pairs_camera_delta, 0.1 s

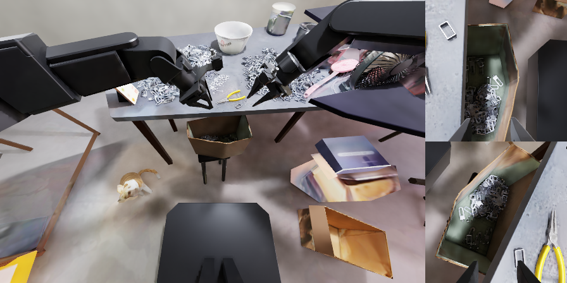R 127 -131 423, -57 43 70, -52 -85 11, 28. L -12 -121 419, 58 37 72, 9 86 -51, 29. Base. Camera 391, -1 -50 -87

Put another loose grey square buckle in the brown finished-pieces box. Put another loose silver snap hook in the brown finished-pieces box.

done
